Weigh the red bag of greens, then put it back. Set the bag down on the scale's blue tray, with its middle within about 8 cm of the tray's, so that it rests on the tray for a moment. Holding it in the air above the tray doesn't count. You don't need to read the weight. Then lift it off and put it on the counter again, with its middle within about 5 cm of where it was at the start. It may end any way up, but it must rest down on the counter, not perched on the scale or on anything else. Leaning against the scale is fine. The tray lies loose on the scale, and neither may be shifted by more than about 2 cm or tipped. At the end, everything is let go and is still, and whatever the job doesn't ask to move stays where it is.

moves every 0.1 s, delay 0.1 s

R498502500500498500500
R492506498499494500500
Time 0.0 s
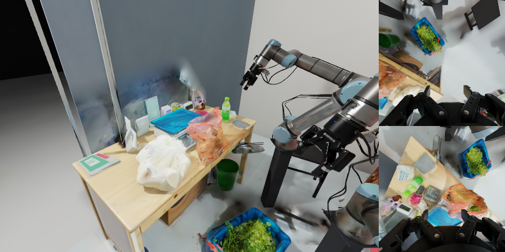C529 R589588541451587502501503400088 L588591353454589501500501400088

R482512496498487500500
R471520494497479500500
R461528491495471501500
R452535488494464502500
R446541486493459504500
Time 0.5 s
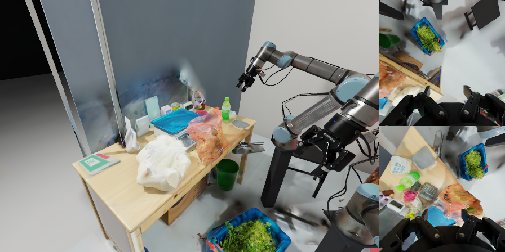C529 R582593540452587490520500402088 L588591353454589501500501400088

R442545483492456507500
R441547481491455510500
R443547480490457513500
R446545480490460515500
R451542481491464516500
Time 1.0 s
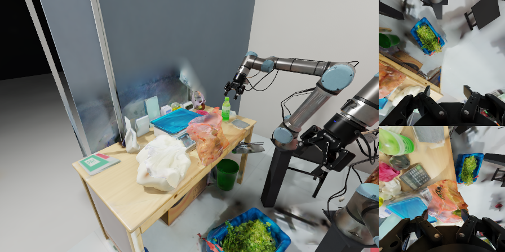C529 R566606535455582464558495419088 L588591353454589501500501400088

R457538482491469515500
R465532485493475514500
R475524489494482511500
R484515493496489507500
R491509496498494504500
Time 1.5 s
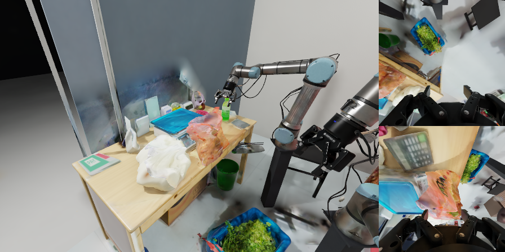C529 R553617530458571443581500441088 L588591353454589501500501400088

R495505497499497502500
R497503498
R499502499
hold
hold
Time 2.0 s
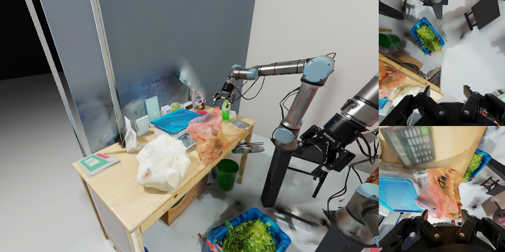C529 R552618529459569441583501444088 L588591353454589501500501400088

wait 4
R498503498500499500461
R496506496500499500461
R494509494500499499461
R493510492
R494511492501499499471
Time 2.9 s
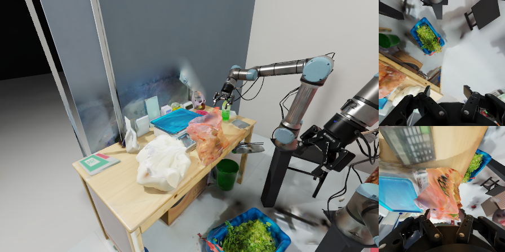C529 R551619529459570441583501444070 L588591353454589501500501400088

R494510493501499499486
R495510493
R496508495
R496507495
R497506495
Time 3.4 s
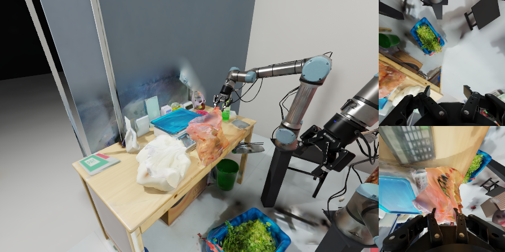C529 R550622527460570441584501445049 L588591353454589501500501400088

R497506496
R497505496
R497505496
R497505496
R498504496
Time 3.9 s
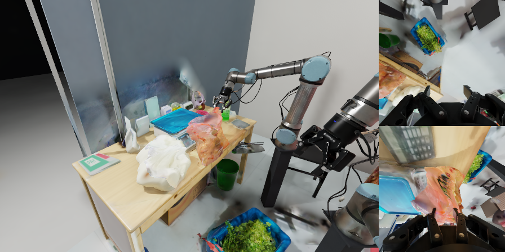C529 R549624525460570441584501445049 L588591353454589501500501400088

R498504497
R498503497
R498503497
R498503497
R498503497
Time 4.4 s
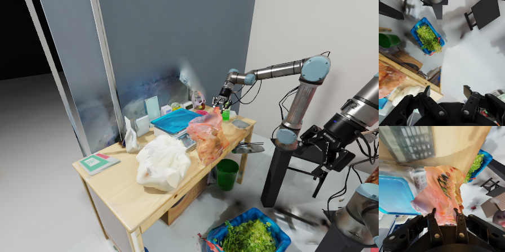C529 R548625524460570441584501445049 L588591353454589501500501400088

R498503497
R499503498
R499503498
R499503498
R498503498
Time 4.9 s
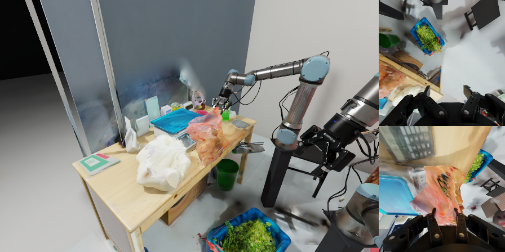C529 R548626524460570441584501445049 L588591353454589501500501400088

R498503498
R499502498500500500460
R499501498500500500460
R500501499500500500460
hold
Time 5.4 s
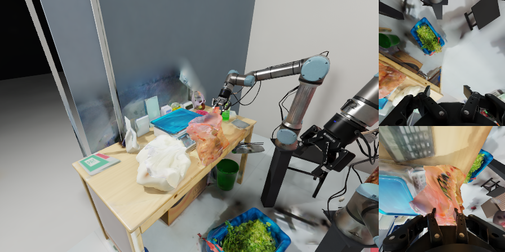C529 R547627523460570441584501445039 L588591353454589501500501400088

R500500500500500500462
R500500500500500500477
R500500500500500500486
R500500500500500500488
R500500500500500500489
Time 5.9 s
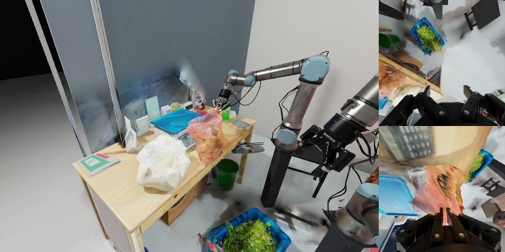C529 R547627523460570441584501445012 L588591353454589501500501400087

R500500500500500500489
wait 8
R500494498
R500488497
R500483496
R500478495499499501490
R500475495
R500474494
R500473494
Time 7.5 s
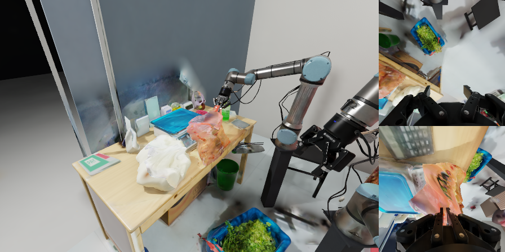C529 R548623522461570440584500445011 L588591353454589501500501400088

R500473493500500502490
R500477494
R500477494
R499476494
R499475494
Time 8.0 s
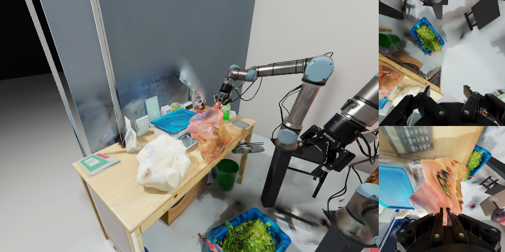C529 R548615520460569440584501446011 L588591353454589501500501400088

R500474493500500502490
R500473493
R500473493
R500478494
R500479494500499502490
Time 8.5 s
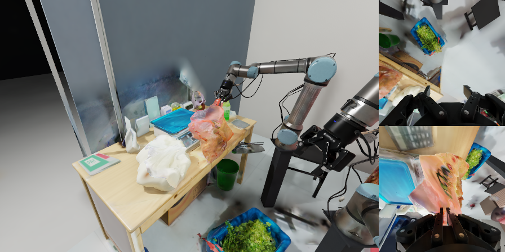C529 R548609518460569440584502446011 L588591353454589501500501400087

R500478493
R500477493
R500475492
R500474492500499502490
R500476492
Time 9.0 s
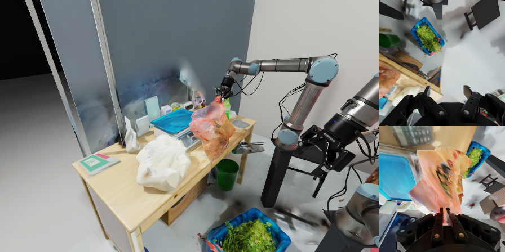C529 R548603516459569440584503446011 L588591353454589501500501400087

R500475492500501502490
R500475491
R500475491500503502490
R500474490500504502490
R500477491500503502490
